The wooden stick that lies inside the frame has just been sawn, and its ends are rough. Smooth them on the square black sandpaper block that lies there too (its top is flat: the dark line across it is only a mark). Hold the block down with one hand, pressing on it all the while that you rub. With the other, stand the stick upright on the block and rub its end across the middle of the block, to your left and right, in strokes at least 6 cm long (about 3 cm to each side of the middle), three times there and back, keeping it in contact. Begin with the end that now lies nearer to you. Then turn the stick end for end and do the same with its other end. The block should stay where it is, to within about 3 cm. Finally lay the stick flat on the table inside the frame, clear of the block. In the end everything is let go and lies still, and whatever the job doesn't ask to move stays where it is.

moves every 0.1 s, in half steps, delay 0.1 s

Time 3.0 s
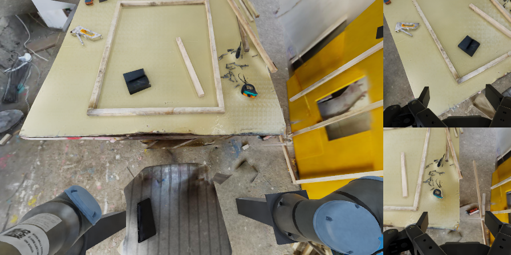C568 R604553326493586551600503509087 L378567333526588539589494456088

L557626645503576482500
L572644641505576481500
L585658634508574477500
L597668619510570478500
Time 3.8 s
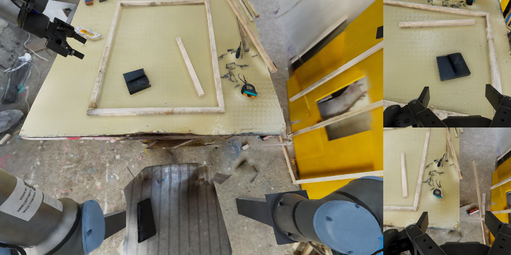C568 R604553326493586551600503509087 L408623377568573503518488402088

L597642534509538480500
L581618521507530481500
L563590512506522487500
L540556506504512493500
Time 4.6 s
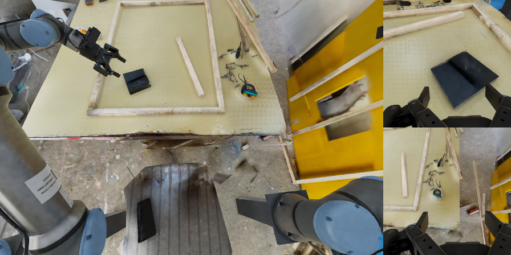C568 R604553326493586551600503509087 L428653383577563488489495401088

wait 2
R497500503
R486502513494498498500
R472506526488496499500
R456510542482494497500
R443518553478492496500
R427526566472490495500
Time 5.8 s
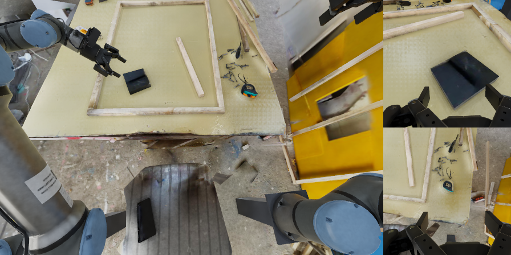C568 R583562345493597524598502517087 L428653383577563488489495401088

R374596587455488490500
R371612582455488490500
R369628575455488490500
R371642565455490490500
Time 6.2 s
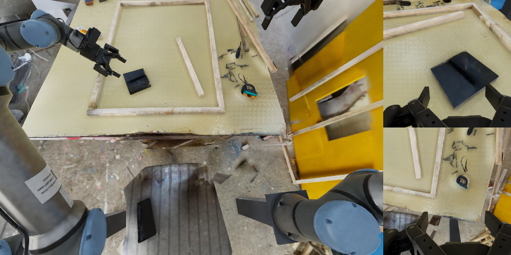C568 R560579361499600496597502524087 L428653383577563488489495401088

R372654553454492488500
R380662541456492486500
R387666528458494487500
R398666517460494487500
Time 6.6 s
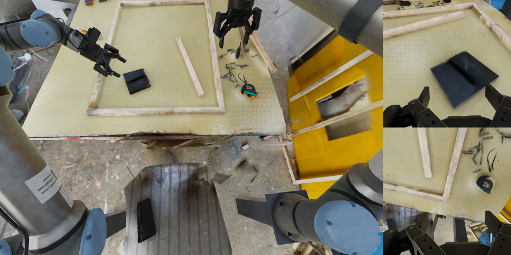C568 R538608370507594468596502528087 L428653383577563488489495401088

R410662505462496488500
R422654496466496489500
R437642489472498490500
R448624486476498489500
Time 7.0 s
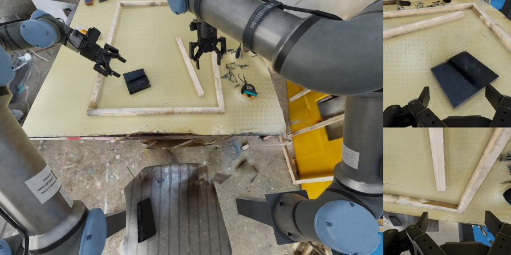C568 R522636371515584447595502530087 L428653383577563488489495401088

R461602483480498491500
R471576486485500494500
R484546490490500497500
R491520496
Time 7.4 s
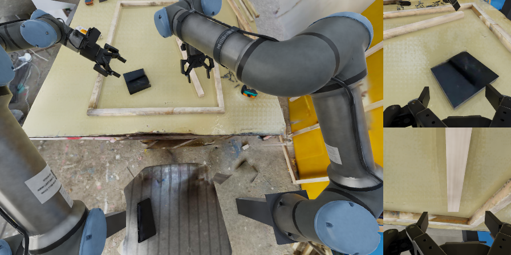C568 R515654369519576438595501531087 L428653383577563488489495401088

R496506499
hold
hold
hold
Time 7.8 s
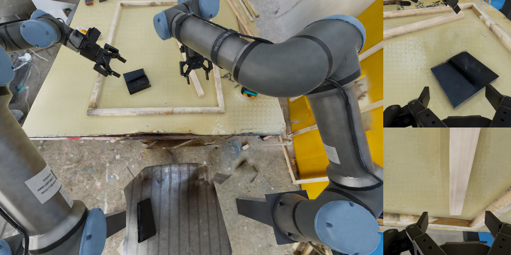C568 R515655369520575437595501531087 L428653383577563488489495401088

R500506500500500500467 L502504501500500500460
R500510500500500500467 L502510499500500500460
R500514500500500500469 L504512499500500500460
R502516501500500500485 L505514497498500499460
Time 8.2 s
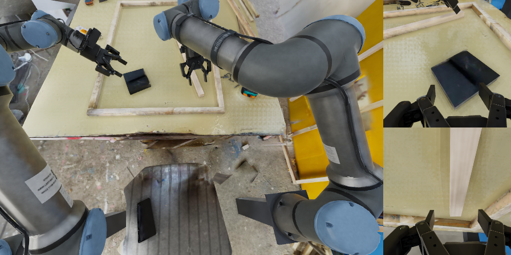C568 R515656369520575437595501531063 L428654384577563488489495401064

R502514501 L505512497498500499460
R502512501 L505512497498500499460
R502510501 L505508497500500500468
R501510502 L505510497500500500483
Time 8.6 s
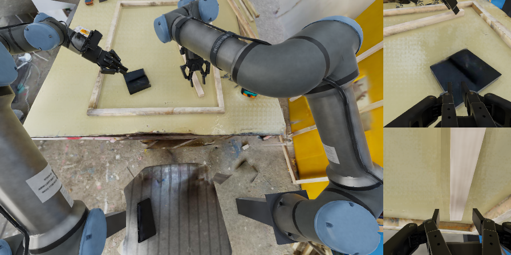C568 R515658369520575437595501531055 L428656383577563488489494401011

R501510502 L505508497500500500494
R501510502 L504508499
R502508501 L503508497
R504508501 L503508497
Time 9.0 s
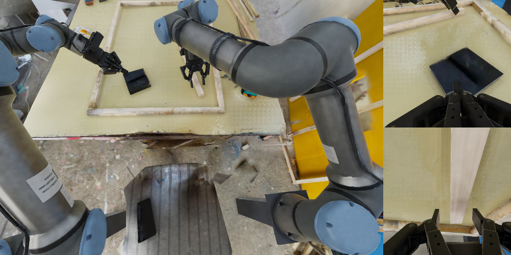C568 R514660369520575437595501531055 L429657383577563488489495401000

R504508501 L503506497
R503506503 L502506499
R501506502 L505506497
R501506502 L505506497
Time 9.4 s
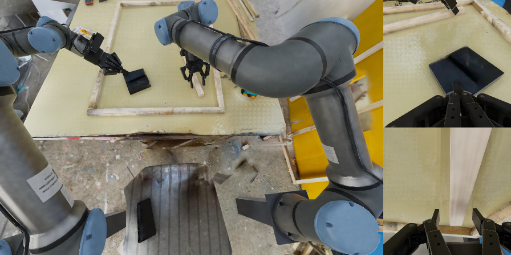C568 R515661369520575437595501531055 L429658383577563488489495401000

R501506502 L505506497
R501506502 L502506499
R502506501 L502506499
R504506501 L503508497
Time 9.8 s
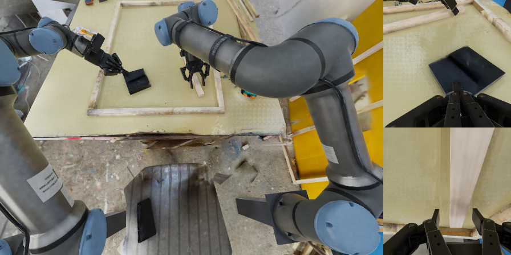C568 R515662369520575437595501531055 L429659383577563488489495401000

R504508501 L503510497
R503504503 L503510495
R502504501 L503508495
L503508495
